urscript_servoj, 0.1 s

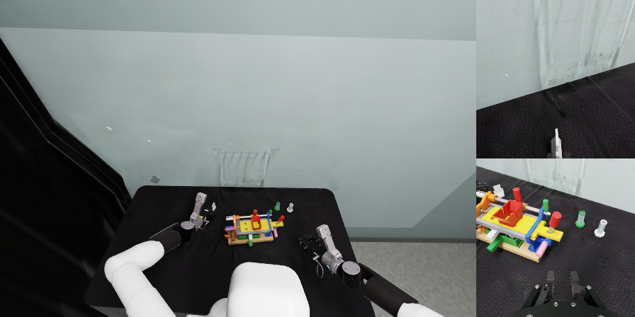R joints 51 90 -85 -122 73 -1 -6, 427 -236 179, 75 46 -47, 53 -85 0, 21. L joints -69 48 107 -75 -89 -7 12, 625 229 69, 82 -28 -50, -33 -94 -2, 14. Camera -79 65 1197, 70 2 -71, 5 -100 3
servoj([0.8883, 1.5636, -1.4798, -2.1316, 1.2797, -0.0145, -0.1005]) # right
rq_move(177) # right
servoj([-1.2001, 0.8452, 1.8654, -1.3169, -1.5455, -0.1154, 0.2023]) # left
rq_move(204) # left

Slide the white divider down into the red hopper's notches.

servoj([0.8866, 1.5637, -1.4814, -2.1279, 1.2791, -0.0178, -0.1001]) # right
servoj([-1.1942, 0.8219, 1.8635, -1.2830, -1.5504, -0.1171, 0.1924]) # left
rq_move(202) # left
